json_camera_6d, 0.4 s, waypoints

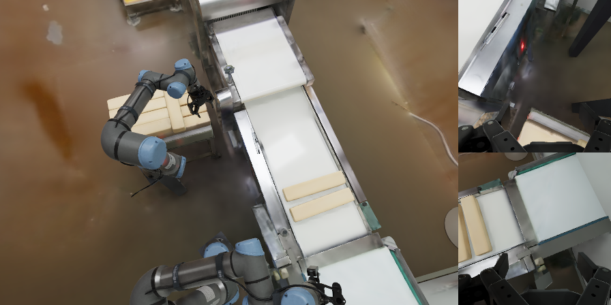R 308 471 889, 47 30 83, -4 95 -32, 88. L -128 -222 1431, 30 62 73, -75 62 -21, 87. Camera 1493, 0 -30 -95
{"right": {"position": [0.308, 0.471, 0.889], "rotation": [0.884, -0.117, -0.452, -0.039, 0.946, -0.321], "gripper": 0.088}, "left": {"position": [-0.128, -0.222, 1.431], "rotation": [0.583, 0.485, -0.652, -0.754, 0.622, -0.211], "gripper": 0.087}}

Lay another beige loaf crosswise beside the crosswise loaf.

{"right": {"position": [0.307, 0.471, 0.889], "rotation": [0.884, -0.117, -0.452, -0.038, 0.946, -0.321], "gripper": 0.088}, "left": {"position": [0.014, -0.139, 1.404], "rotation": [0.727, 0.316, -0.609, -0.556, 0.792, -0.253], "gripper": 0.087}}
